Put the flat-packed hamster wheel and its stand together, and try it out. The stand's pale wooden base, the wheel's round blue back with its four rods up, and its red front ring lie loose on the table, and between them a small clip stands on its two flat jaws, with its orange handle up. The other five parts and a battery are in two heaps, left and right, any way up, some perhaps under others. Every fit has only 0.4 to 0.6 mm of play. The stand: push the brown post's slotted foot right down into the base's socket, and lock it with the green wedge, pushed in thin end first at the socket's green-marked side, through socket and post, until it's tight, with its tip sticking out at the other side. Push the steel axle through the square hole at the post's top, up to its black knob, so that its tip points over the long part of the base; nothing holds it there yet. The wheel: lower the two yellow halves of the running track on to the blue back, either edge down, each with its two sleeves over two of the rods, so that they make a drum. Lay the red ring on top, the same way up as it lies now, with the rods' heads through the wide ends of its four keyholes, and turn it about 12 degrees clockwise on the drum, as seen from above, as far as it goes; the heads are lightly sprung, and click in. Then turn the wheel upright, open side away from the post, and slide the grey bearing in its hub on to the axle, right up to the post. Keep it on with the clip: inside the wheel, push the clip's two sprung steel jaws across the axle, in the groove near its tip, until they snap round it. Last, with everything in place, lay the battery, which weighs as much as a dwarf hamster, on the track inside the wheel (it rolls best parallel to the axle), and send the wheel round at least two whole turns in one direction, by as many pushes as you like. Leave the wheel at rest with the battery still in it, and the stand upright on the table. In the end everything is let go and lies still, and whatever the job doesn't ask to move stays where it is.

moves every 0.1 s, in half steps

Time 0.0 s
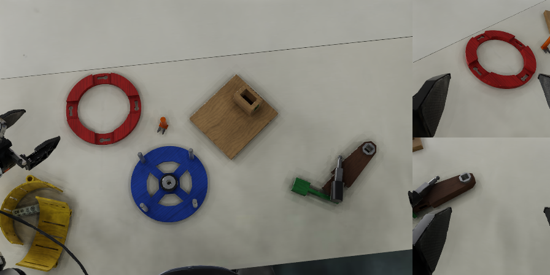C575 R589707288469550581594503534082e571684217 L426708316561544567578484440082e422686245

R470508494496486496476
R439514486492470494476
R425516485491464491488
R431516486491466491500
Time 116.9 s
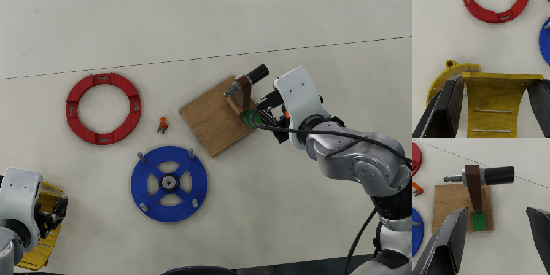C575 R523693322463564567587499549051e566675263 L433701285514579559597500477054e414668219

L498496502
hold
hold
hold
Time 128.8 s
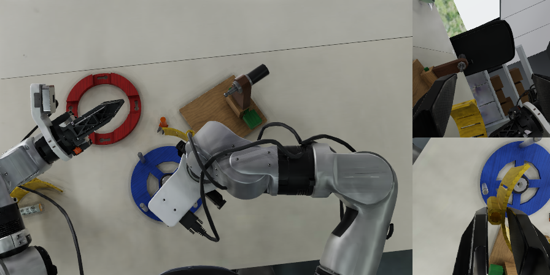C575 R490699284483597486425496566015e542650280 L464681317586487550509408462069e428689253

R501498482488498497490 L492496502
R501498488492500500490 L492498502
R500498494 L494498502
R500498496
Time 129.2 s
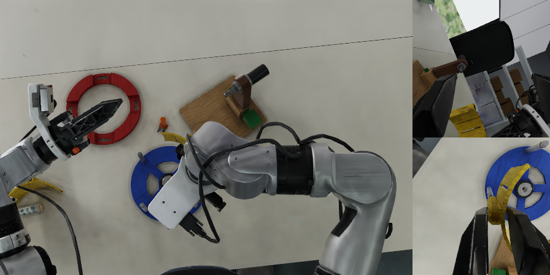C575 R490699283484597483424499565015e541650280 L463680317585487550509408462069e428689253

R500498496
R500496496
hold
hold
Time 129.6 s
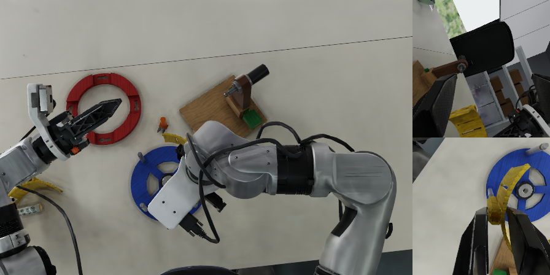C575 R490699282483597482424499566015e542650280 L463680317585487551509408462069e428689253

hold
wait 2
R498508500498498502490
R498516498496498502490
R498512500
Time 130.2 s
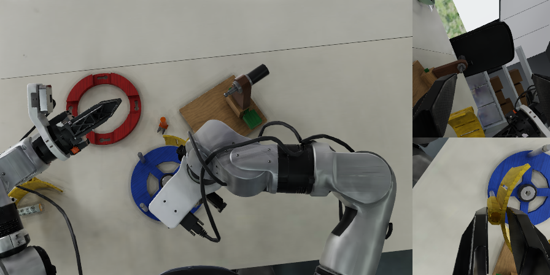C575 R490700282483596479425501566015e542651280 L463680317585487551509408462069e428689253

R498506500
R500504500
R500504500
R500504500
R500504500
hold
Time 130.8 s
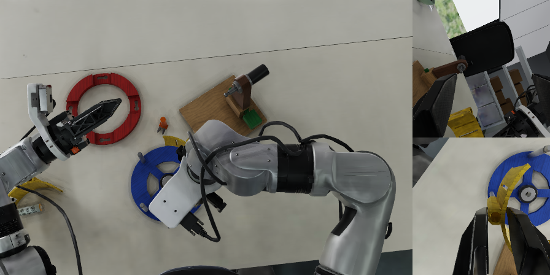C575 R490700282483596479424501566015e542651280 L463680317585487551509408462069e428689253

hold
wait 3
R500500500
R500502502
hold
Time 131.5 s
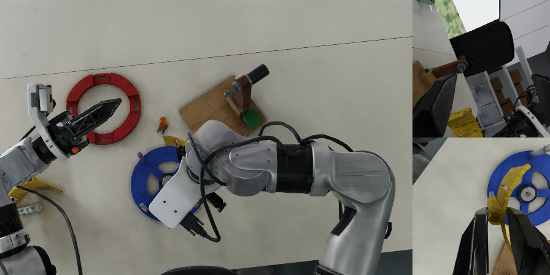C575 R489701282483596479424501565015e542651280 L463680317585487551509408462069e428689253

hold
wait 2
R500502500
R500506500502500500490
R500508500
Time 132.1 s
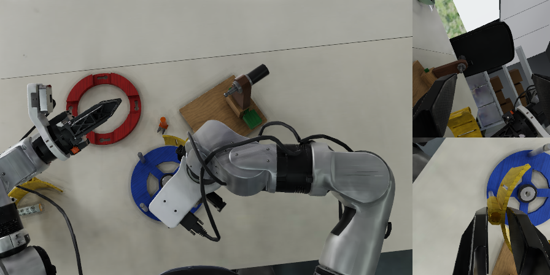C575 R489701282483596480424500565015e542652280 L463680317585487551509408462069e428689253

R500510500
R500508500
R500508500
R500506500
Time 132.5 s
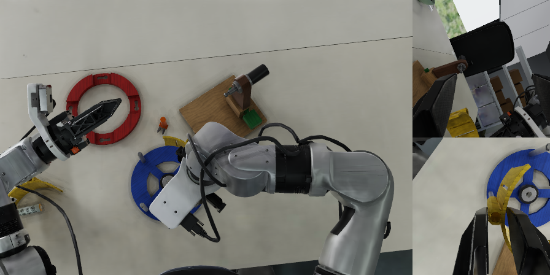C575 R489703282483596480424500565015e542652280 L463680317585487551509408462069e428689253

hold
hold
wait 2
R500506500
R500510500
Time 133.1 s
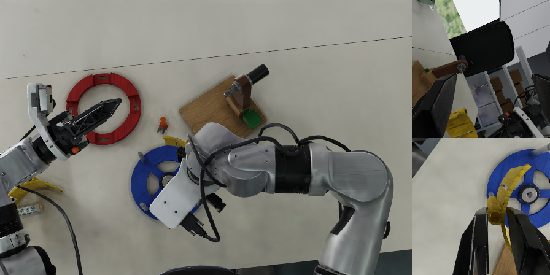C575 R489704282483596480424500565015e542653281 L463680317585487551509408462069e428689253

R500522500
R500530500
R500538500
R500540500
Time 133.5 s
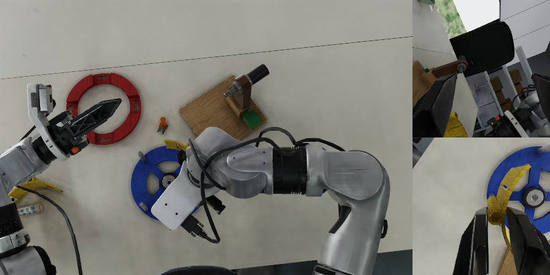C575 R489709282483596480424500565015e541656281 L463680317585487551509408462069e428689253

R500542500
R500540502
R500534504
R500526504
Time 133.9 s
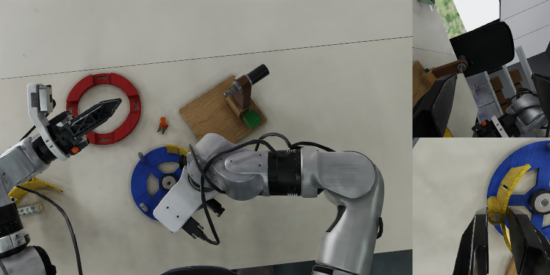C575 R489716282483596480424500565015e541660281 L463680317585487551509408462069e428689253

R500514502
R500506502
hold
hold
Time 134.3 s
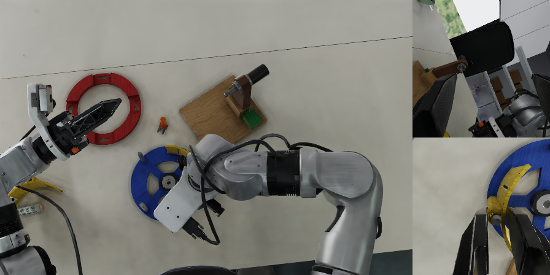C575 R489717282483596480424500565015e541661281 L463680317585487551509408462069e428689253

R500502500500500502520
R502502500500500502520
R502500500498500500515
hold
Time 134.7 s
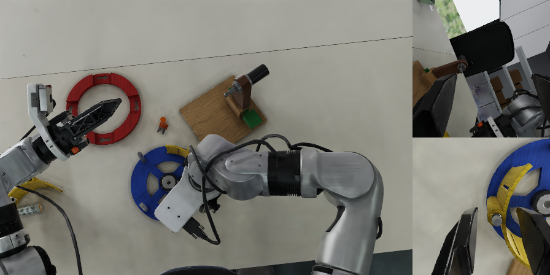C575 R489718282482596480424499565033e541661281 L463680317585487551509408462069e428689253

hold
hold
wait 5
R502478504 L492506494509492521495
R506456506 L483510487518484539495
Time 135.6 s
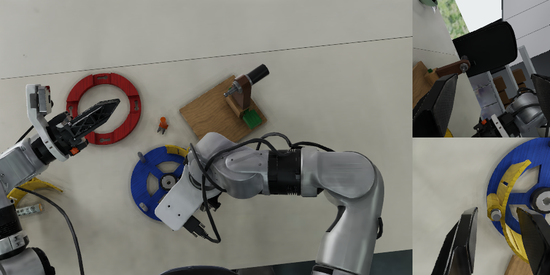C575 R490716283483597480424500565033e541660281 L462681316585491553516410460067e427689251

R507438508 L477512481525478554491
R508434504 L477510481527476556493
R502458500 L475508480527476556491
R498480498 L473506482527476556494
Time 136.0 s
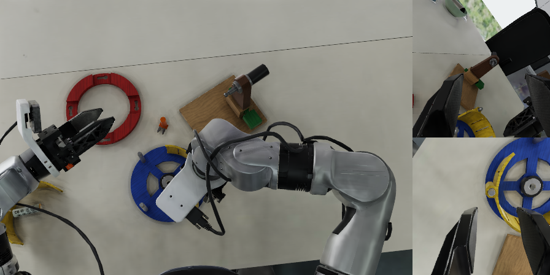C575 R491707285483597481424500565033e543655280 L458684313577510563549427452055e423690243

R498496498 L473506484527474556491
L471508484527474556493
L471508484527474558491
L467508484527474558493
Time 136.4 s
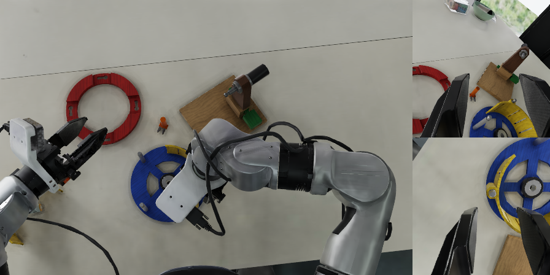C575 R491706285483596480424500565033e543655280 L453686309562524575576456452044e422691234

L467508482527474558494
L467508484527474558500
L467508484526476560500
L465508482526476560500
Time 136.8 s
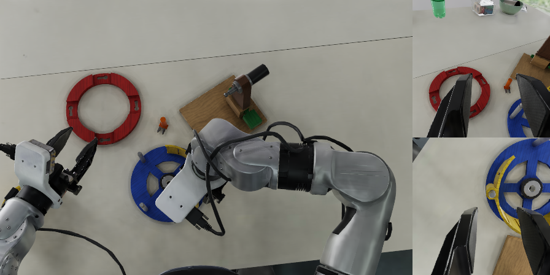C575 R491706285482596480424500565033e543655280 L448688306542530586591492459040e422691226

L463510480526480560500
L463508480528482560500
L465508480526488562500
Re500490498 L469510478524492564500
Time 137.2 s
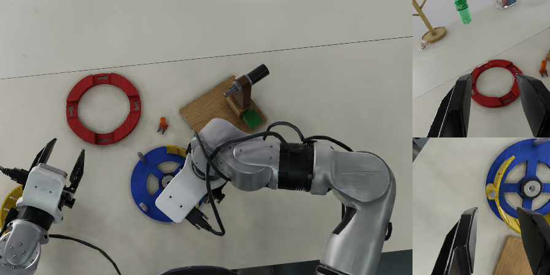C575 R491706284482596480424500565033e543654280 L442690302524528593590530468040e423690216

Re500488498 L467510478522496565500
L467512476520502565500
L467512476518508567500
L465516476514510567500
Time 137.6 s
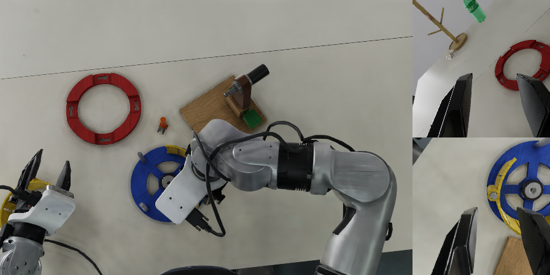C575 R491706284483596479424500565033e543653280 L437692298516525596571564471040e424685207

L468516474510516567500e498460466
L468518472506518566500e496458472
L466518472502522564500
L466518472500524562500
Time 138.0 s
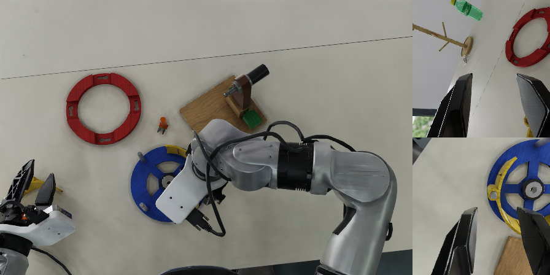C575 R491706284483596479424500565033e543653280 L432695294519527594538587467040e423679203

L464520472492528560500
L464520470488530557500
L464520470485532555500
L464520470483532555500
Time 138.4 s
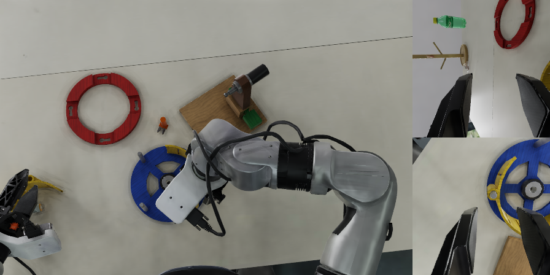C575 R491706284483596480424500565033e543653280 L428697289526540588499591458040e420672204

L462520470481532553500
L462520470479532551500
L462520470477532549500
L462520470475532549500
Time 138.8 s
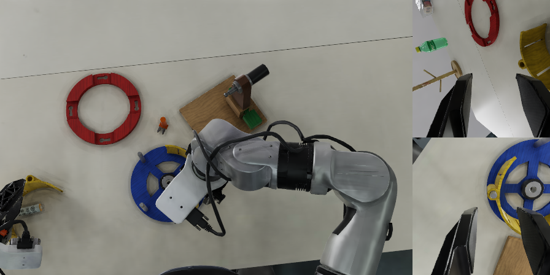C575 R491706284483596480424500565033e543653280 L424700285530559575462580453040e417666209

L460520469473532548500
L460520469473532548500
L458520469473530548500
L458520469473530548500
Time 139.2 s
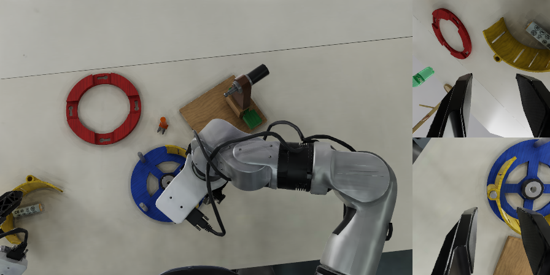C575 R491706284483596480424500565033e543653280 L419703281526578557431556455040e415660215

L458518469473530548500
L458516469473532548500
L458514471473532546500
L458516471473530548500
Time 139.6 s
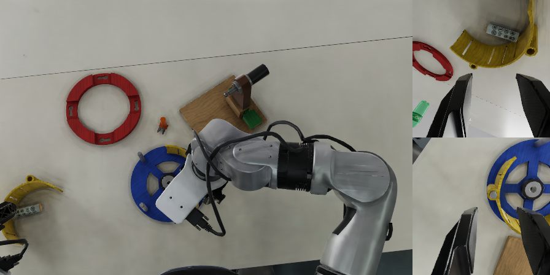C575 R491706284483596480424500565033e543653280 L414706276512591540409527467040e414657221

L460514473475526543500
L465512476480524539500
L471508482484518529500
L477508485489512521500
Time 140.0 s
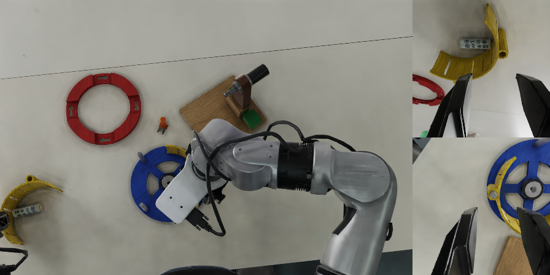C575 R491706284483596480424500565033e543653280 L410707273498596528402504480040e414655224

L485504491493504512500
L488504493496500506500
L490502495
L490502495
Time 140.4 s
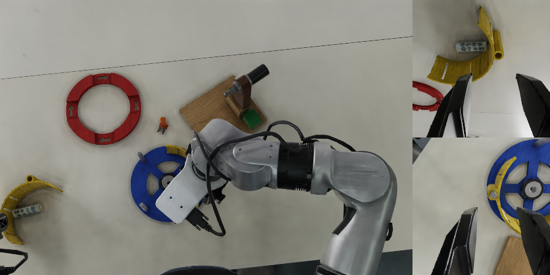C575 R491706284483596480424500565033e543653280 L409707273496596527401501483040e414654224

L490502495
L490502495
L492502498
L496502498
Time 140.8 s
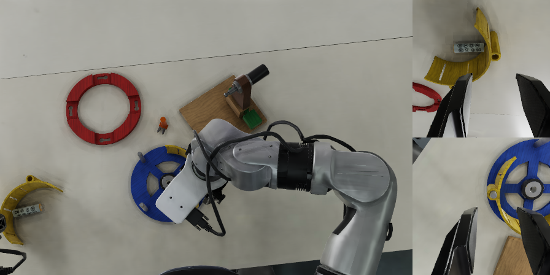C575 R491706284483596480424500565033e543653280 L408708272495596526402500482040e414654224

hold
hold
hold
L498522504502498500500
L496544508
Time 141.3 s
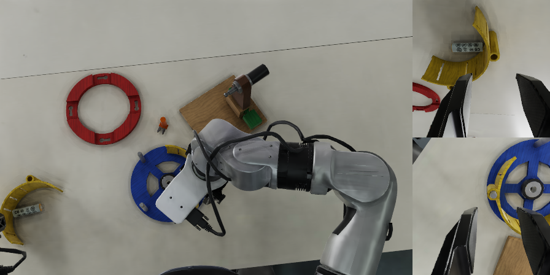C575 R491706284483596480424500565033e543653280 L408709273495596527402500481040e414654224

L496554508
L496548508500498502500
L498540508
L500536506
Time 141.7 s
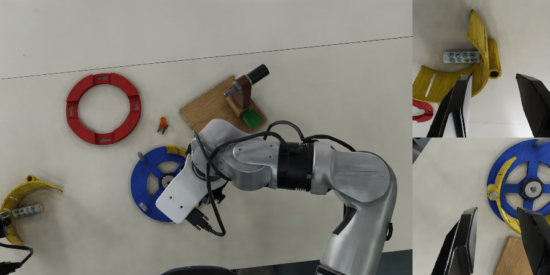C575 R491706284483596480424500565033e543653280 L407717274494596527402499480040e414654226

L500526504
L500518502
L500510500
L498506498
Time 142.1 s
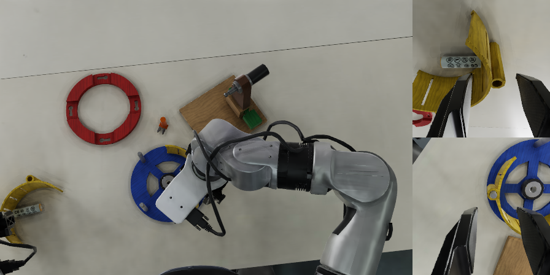C575 R491706284483596480424500565033e543653280 L407720275494596527402499480040e414653227

L498502498498500500461
L498502498498500500461
L498502496498500500477
L500502496498500500487
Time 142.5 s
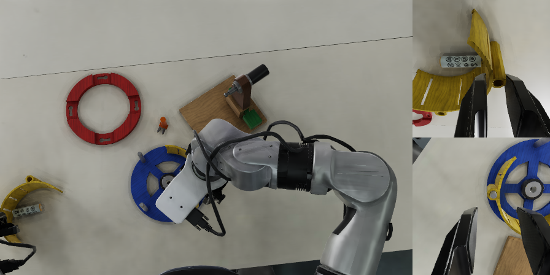C575 R491706284483596480424500565033e543653280 L407720275494596527402500480014e414653227

L500502496498500500487
L500502496498500500487
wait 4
L500488504
L500472508
L499464512
L501462520
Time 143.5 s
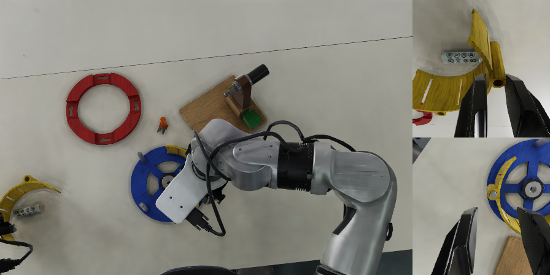C575 R491706284483596480424500565033e543653280 L407717275494597525402499480014e415653228

L503470516
L503476514
L503484512
L503488512
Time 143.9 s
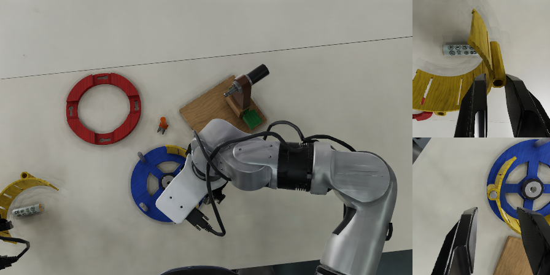C575 R491706284483596480424500565033e543653280 L406714276494597524402499480014e415652229

L503492512
L503492510
L503492510
L503492510
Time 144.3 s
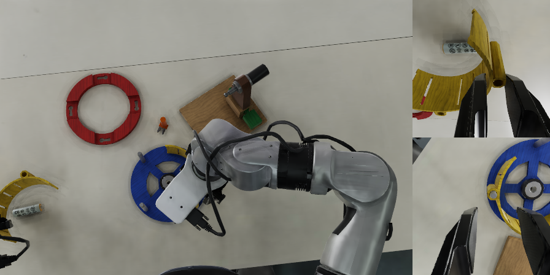C575 R491706284483596480424500565033e543653280 L406714276494597525402499480014e415652229

L504496508
L502496506
L502498504
hold
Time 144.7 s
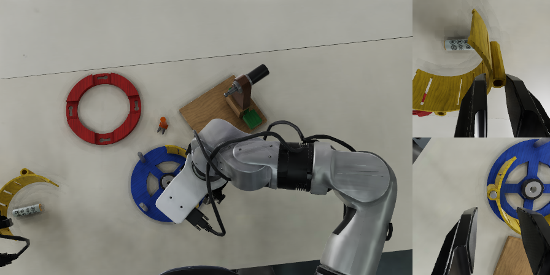C575 R491706284483596480424500565033e543653280 L407713277494596526402500480014e415652229

hold
hold
hold
R523492517499520510500
R544486537499542520500
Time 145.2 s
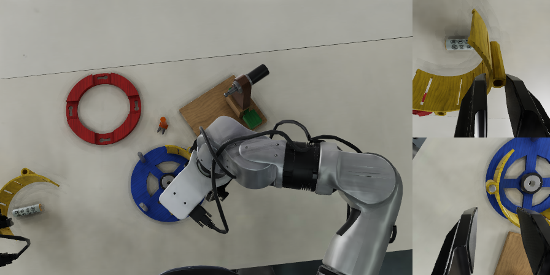C575 R494705287478596482430497571033e546653279 L407713277495596526402500480014e415652229

R555482545496554526500
R550482541494550528500
R551480543496552528500
R551478545496552530500
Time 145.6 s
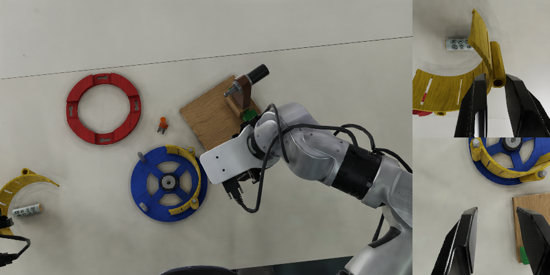C575 R505703296459591491459490591033e560654271 L407713277494596526402500480014e415652229

R551476549496554530500
R551476549496552530500
R553476551496554530500
R553476551496554530500
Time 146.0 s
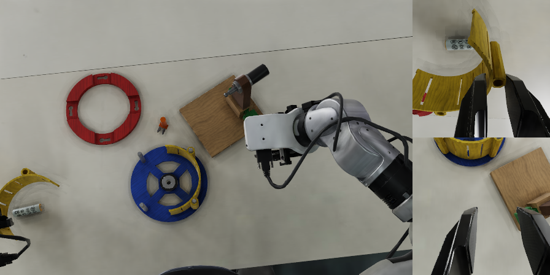C575 R516699305444583506494489599033e567655263 L407713277494596526402500480014e415652229

R555476553498556530500
R555476553498556530500
R557476556496556530500e515514479
R559476556496556530500e511514483
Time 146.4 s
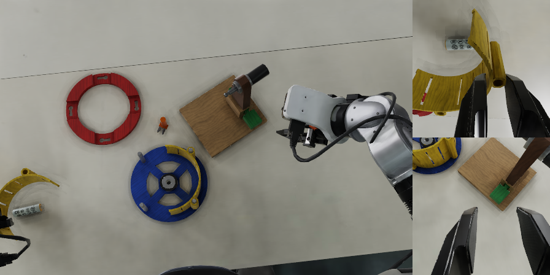C575 R527697314437573525530493595033e570656258 L407713277494596526402500480014e415652229

R555474551498552526500
R547472547501546524500
R536482532499534518500
R529488524499526514500
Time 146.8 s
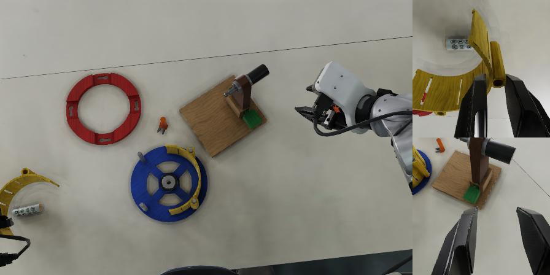C575 R535693321437565541553498585033e571657257 L407713277494596526402500480014e415652229

R515492511500514508500
R508496504500506504500
R504500500
R504500500
